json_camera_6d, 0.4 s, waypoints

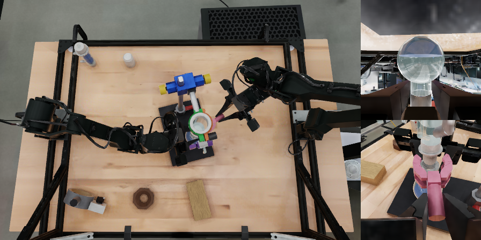R 128 -8 801, -75 53 40, -52 -84 15, 14. L 51 50 855, 91 -15 39, -24 -95 18, 28. Camera 949, -1 -21 -98
{"right": {"position": [0.128, -0.008, 0.801], "rotation": [-0.418, 0.102, -0.903, -0.519, -0.842, 0.145], "gripper": 0.014}, "left": {"position": [0.051, 0.050, 0.855], "rotation": [-0.344, 0.262, 0.902, -0.242, -0.953, 0.185], "gripper": 0.028}}

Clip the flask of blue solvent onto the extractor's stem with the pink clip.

{"right": {"position": [0.128, -0.008, 0.800], "rotation": [-0.417, 0.101, -0.903, -0.518, -0.843, 0.145], "gripper": 0.000}, "left": {"position": [0.052, 0.044, 0.834], "rotation": [-0.327, 0.253, 0.911, -0.242, -0.954, 0.178], "gripper": 0.000}}
